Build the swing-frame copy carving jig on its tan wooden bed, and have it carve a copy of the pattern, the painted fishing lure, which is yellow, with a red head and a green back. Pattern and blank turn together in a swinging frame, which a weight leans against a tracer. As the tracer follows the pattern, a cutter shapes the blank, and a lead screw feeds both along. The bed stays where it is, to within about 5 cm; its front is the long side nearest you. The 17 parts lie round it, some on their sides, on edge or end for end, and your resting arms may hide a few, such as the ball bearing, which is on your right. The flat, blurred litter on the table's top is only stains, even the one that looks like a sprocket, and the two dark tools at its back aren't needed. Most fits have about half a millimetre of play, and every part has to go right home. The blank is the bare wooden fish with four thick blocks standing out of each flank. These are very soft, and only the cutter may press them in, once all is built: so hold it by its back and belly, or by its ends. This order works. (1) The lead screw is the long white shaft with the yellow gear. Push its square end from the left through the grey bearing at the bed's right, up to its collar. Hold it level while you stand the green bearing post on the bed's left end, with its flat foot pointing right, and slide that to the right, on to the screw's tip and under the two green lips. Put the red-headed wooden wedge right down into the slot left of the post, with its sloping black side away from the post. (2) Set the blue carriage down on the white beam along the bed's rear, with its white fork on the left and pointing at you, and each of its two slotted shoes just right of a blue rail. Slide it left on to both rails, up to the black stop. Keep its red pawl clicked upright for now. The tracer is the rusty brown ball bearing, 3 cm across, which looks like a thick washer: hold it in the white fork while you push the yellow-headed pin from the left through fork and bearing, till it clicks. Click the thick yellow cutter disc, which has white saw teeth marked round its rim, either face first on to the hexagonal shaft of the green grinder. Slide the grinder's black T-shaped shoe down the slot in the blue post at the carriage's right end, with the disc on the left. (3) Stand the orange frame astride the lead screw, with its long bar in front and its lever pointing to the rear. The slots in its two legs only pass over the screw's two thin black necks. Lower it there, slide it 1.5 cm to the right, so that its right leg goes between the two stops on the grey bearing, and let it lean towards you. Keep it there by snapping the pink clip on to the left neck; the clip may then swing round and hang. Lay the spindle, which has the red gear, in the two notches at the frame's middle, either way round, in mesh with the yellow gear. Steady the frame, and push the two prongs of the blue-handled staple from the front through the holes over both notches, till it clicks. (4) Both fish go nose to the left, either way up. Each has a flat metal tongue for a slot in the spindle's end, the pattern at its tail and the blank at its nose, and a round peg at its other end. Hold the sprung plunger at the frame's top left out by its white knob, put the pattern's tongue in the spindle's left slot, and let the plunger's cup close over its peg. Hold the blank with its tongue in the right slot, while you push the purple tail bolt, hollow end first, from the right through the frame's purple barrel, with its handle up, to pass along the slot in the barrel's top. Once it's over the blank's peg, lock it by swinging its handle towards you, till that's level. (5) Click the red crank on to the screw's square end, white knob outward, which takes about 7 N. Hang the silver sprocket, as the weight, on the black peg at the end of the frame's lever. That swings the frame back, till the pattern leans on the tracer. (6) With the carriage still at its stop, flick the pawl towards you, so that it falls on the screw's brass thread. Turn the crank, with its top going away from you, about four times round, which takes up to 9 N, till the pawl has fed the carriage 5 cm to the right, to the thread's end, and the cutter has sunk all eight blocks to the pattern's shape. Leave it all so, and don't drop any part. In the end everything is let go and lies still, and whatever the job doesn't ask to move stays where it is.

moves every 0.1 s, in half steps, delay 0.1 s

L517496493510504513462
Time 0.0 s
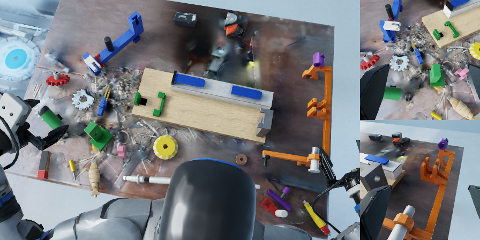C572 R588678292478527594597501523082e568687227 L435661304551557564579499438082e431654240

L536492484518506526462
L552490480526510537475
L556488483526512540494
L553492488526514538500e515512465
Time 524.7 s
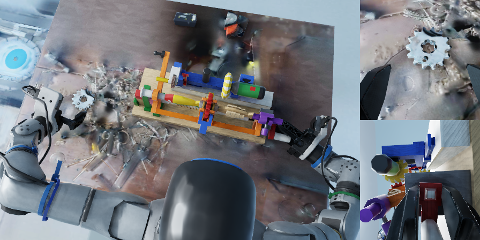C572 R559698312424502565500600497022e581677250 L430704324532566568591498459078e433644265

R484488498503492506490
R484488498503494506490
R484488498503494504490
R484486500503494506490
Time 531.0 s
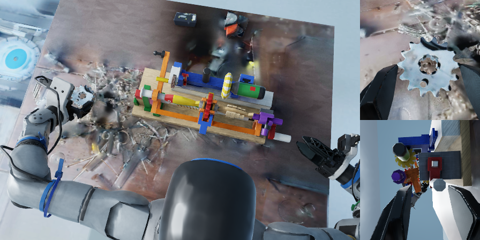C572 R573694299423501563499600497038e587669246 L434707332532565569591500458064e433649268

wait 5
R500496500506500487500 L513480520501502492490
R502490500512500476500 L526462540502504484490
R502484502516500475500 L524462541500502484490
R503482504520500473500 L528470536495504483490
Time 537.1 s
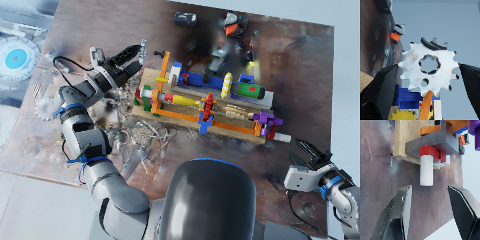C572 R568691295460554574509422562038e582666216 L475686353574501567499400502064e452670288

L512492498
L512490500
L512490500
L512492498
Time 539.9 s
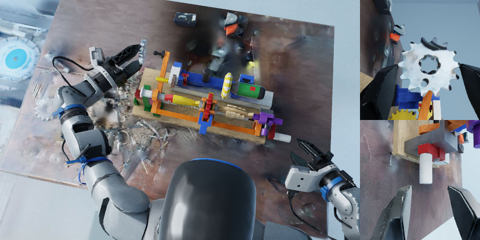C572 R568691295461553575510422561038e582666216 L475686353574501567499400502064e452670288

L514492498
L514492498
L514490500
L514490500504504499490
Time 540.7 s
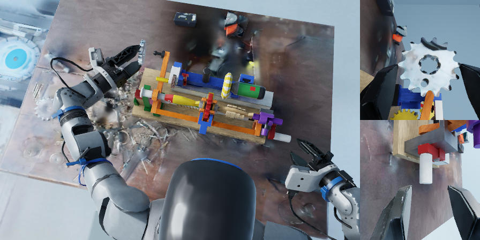C572 R568691295461553575510422561038e582666216 L475686353573501568500400502064e451671288

L516496498502506500490
L514496498502506502490
L514492498504506499490
L514492498504506499490
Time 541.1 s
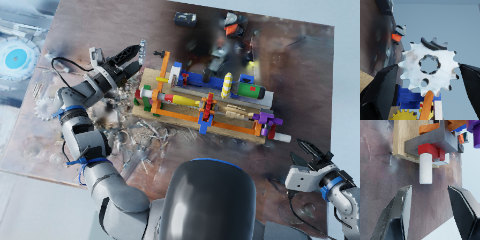C572 R568691295461553575510422561038e582666216 L475686353574501568499400502064e451670288

L514494498504506501490
L514492500504506501490
L514492500504506501490
L512492500
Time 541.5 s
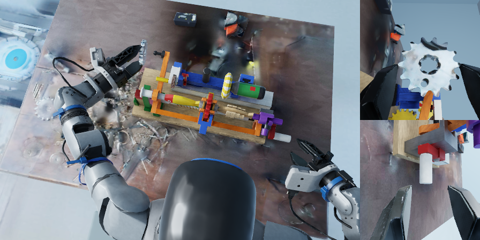C572 R568691295461553575510422561038e582666216 L475686353574500567499400502064e452670288

L510494498
L512492498
L512492498
L512490500
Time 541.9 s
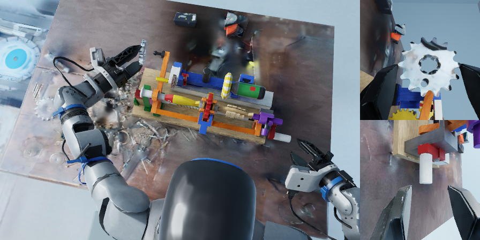C572 R568691295461553575510422561038e582666216 L475686353574501567499400502064e452670288

L514490500
L514492500
L512494498
L512494498
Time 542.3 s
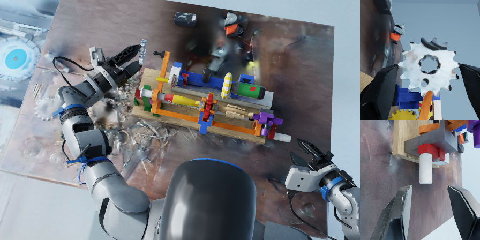C572 R568691295461553575510422561038e582666216 L475686353574500567499400502064e452670288

L520488497
L528484496504504499490
L534470495510504497490
L536462497511506494490
L526466498510506497490
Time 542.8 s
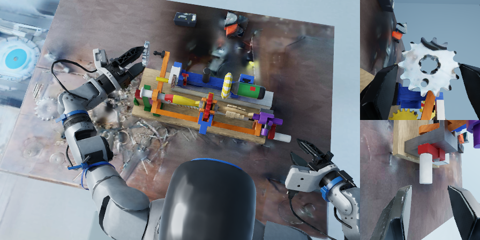C572 R568691295461553575510422561038e582666216 L478686353574502567499400503064e452675286

L518478497508506497490
L516486496506506499490
L516490496506506499490
L516492496504506499490
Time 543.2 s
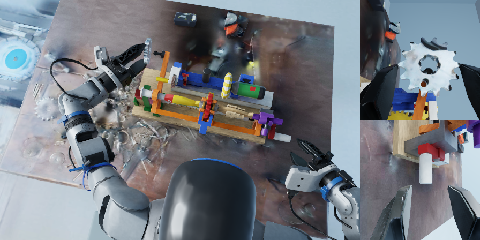C572 R568691295461553575510422561038e582666216 L478683353574499567498400501064e452676285

L516492496504506499490
L516494496504506499490
L516494496504504499490
L516494498
L514492498504504499490
L514488498504506499490
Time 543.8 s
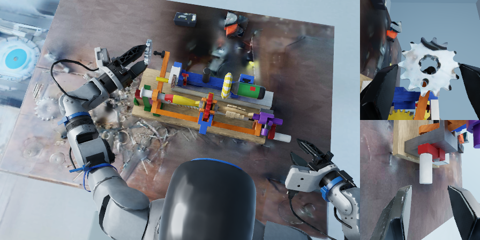C572 R568691295461553575510422561038e582666216 L479684352574499567498400501064e453676285

L514488498504506499490
L514488498504506499490
L514490498506506501490
L514490498506506501490
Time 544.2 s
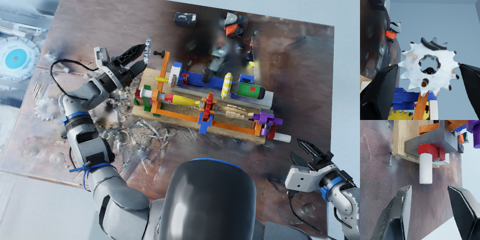C572 R568691295461553575510422561038e582666216 L479684353574499567497400501064e452676285

L514492498504506501490
L514490498504504501490
L516490498504504501490
L514486498506504499490
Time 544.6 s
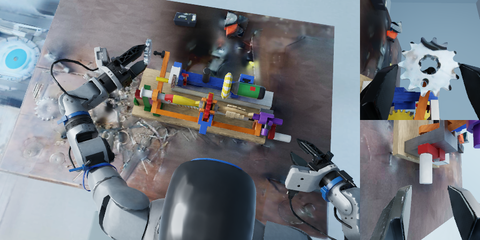C572 R568691295461553575510422561038e582666216 L479684352574500567498400501064e452676285

L516486498506506499490
L514490498504506499490
L514492498504506499490
L514492498504506499490
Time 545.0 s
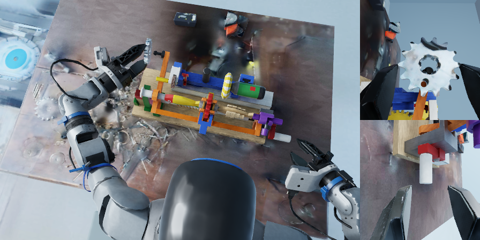C572 R568691295461553575510422561038e582666216 L479684353574499567498400501064e452676285

L516492498504506501490
L516490498504504501490
L516490498504504501490
L514486498506504499490
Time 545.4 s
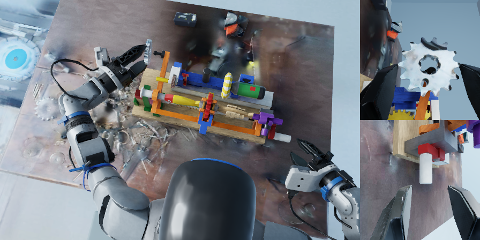C572 R568691295461553575510422561038e582666216 L479684352574500567499400501064e452676285

L514488498506506499490
L514490498504506499490
L514494498504506499490
L514492498504506499490
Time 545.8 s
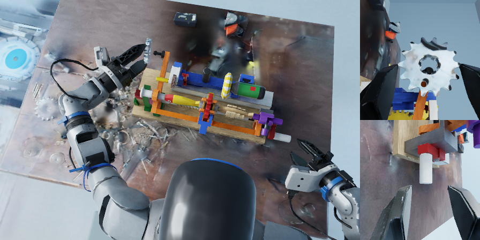C572 R568691295461553575510422561038e582666216 L479684353574499567498400501064e452676285

L514492498504506501490
L514490498504506501490
L514490498504504501490
L516490498504504501490
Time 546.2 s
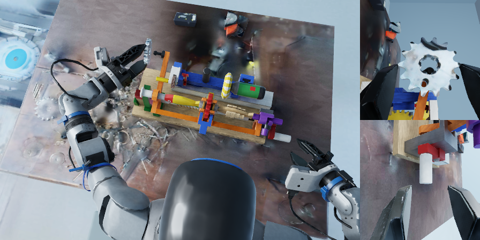C572 R568691295461553575510422561038e582666216 L478684353574499567498400501064e452676285

L516488498506504499490
L516486498506506499490
L514490498504506499490
L514492498504506499490
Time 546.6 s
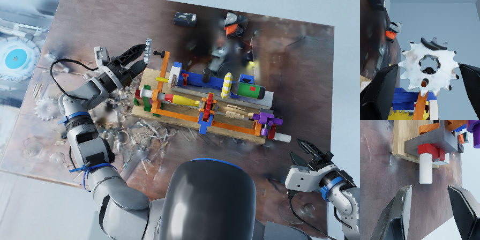C572 R568691295461553575510422561038e582666216 L479683353574499567498400501064e452676285

L514492498504506501490
L516492498504506501490
L516490498504506501490
L514490498504504501490
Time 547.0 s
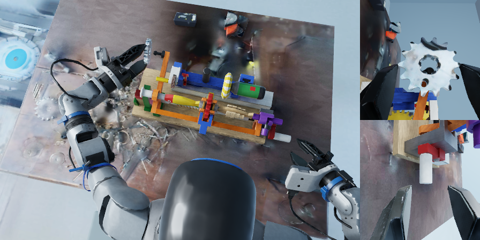C572 R568691295461553575510422561038e582666216 L479684353574499567498400501064e452676285

L520490497504504499490
L523486494506504499490
L527486494506506499490
L522484497506506499490
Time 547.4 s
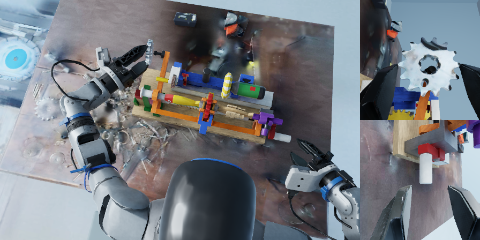C572 R568691295461553575510422561038e582666216 L480684352574500567499400502064e453677284

L522486497506506499490
L523490494504504499490
L527486494506504497490
L523484494506504497490
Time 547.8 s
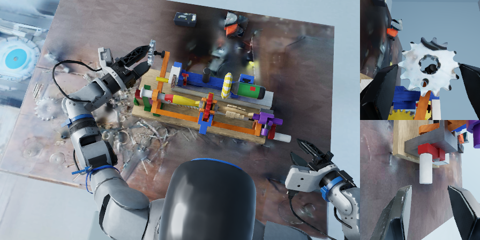C572 R568691295461553575510422561038e582666216 L481684352574500567499400502064e454679284

L525484494506506499490e521512505
L527488494506506499490e525514506
L527490494506506501490
L519490495507504503490
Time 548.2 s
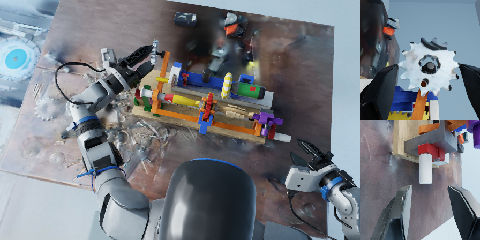C572 R568691295461553575510422561038e582666216 L483684352574499567497400501064e457681284

L523490494505506503490
L527490494504506501490
L527490492504506499490
L525490492506506499490
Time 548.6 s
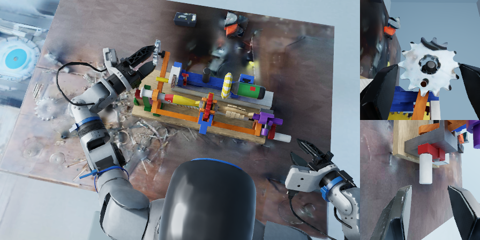C572 R568691295461553575510422561038e582666216 L485683351574500567498400501064e458683283

L519490495506504499490
L517490495506504499490
L516490496504504499490
L516488496504506501490
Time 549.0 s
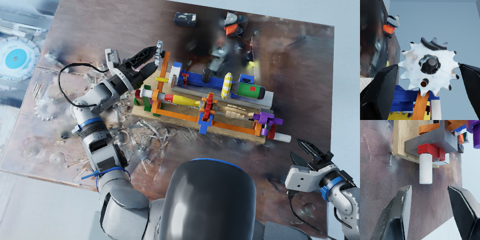C572 R568691295461553575510422561038e582666216 L485684351574499567498400501064e459683283

L516488496506506499490
L517490495506506499490
L516490496506506501490
L516492496504506501490
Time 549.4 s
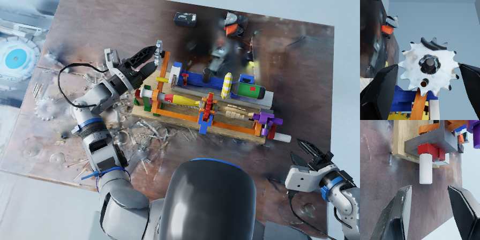C572 R568691295461553575510422561038e582666216 L485683351574498567497400501064e459684283

L517492495504506501490
L517492495504506501490
L517492495504506501490
L517492495504506501490
L517490495504506501490
L517490495504506501490
L517490495506506501490
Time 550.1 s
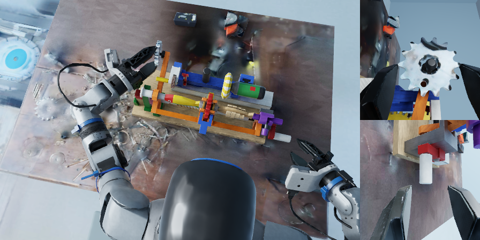C572 R568691295461553575510422561038e582666216 L485684351574499567498400501064e459683283

L517488495506506499490
L518490497506506501490
L518492497504506501490
L517492495504506501490
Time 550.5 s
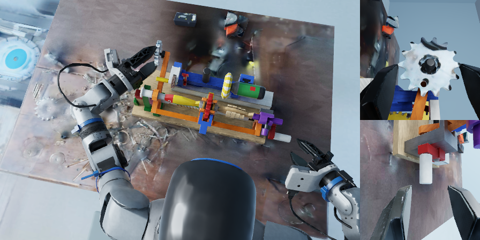C572 R568691295461553575510422561038e582666216 L485683351574499567498400501064e459683283

L516490496504506501490
L517490495504506501490
L517488495506506501490
L516488498506504499490
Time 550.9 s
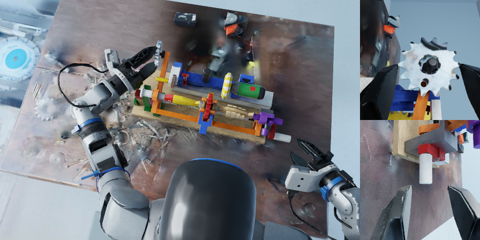C572 R568691295461553575510422561038e582666216 L485684351574499567498400501064e459683283

L516488498506506499490
L516488498506506501490
L517492495504506501490
L517492495504506501490
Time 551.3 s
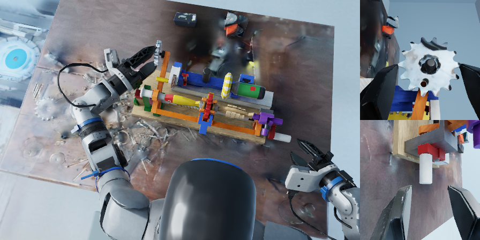C572 R568691295461553575510422561038e582666216 L485683351574499567497400501064e459683283

L517490495504506501490
L517490495504506501490
L521490493502510502490
L525488492502516502490
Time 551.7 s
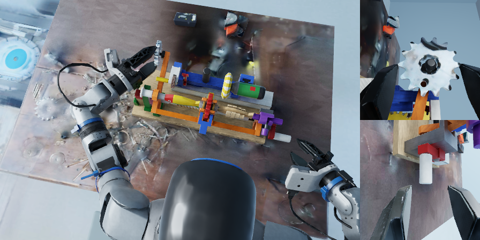C572 R568691295461553575510422561038e582666216 L485683351574499567498400501064e459683283

L525492492502518500490
L521500495502516500490
L521508495500514502490
L520508497500512502490
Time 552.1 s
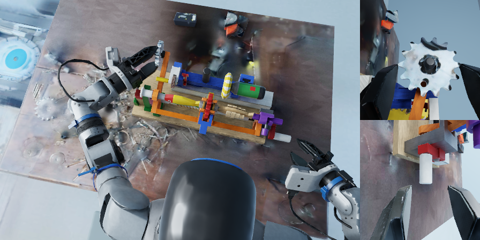C572 R568691295461553575510422561038e582666216 L486683351578499563497400502064e457680285

L520506499502510502490
L518508501502508502490
L518510501503506504490
L516512500501506504490
